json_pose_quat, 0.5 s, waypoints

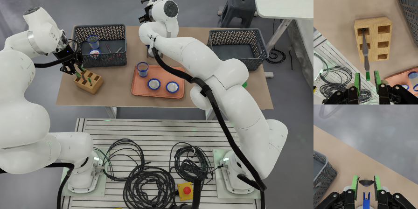R 759 93 185, 62 37 -69, 51 -86 0, 28. L 392 413 164, -12 -25 -96, 89 -45 0, 27. Camera -226 25 1047, 45 0 -89, 1 -100 1
{"right": {"position": [0.759, 0.093, 0.185], "rotation": [0.104, -0.885, -0.246, -0.381], "gripper": 0.028}, "left": {"position": [0.392, 0.413, 0.164], "rotation": [0.074, 0.844, 0.518, -0.118], "gripper": 0.027}}

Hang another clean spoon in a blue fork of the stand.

{"right": {"position": [0.762, 0.092, 0.176], "rotation": [0.096, -0.898, -0.249, -0.350], "gripper": 0.000}, "left": {"position": [0.391, 0.412, 0.164], "rotation": [0.074, 0.843, 0.519, -0.120], "gripper": 0.026}}
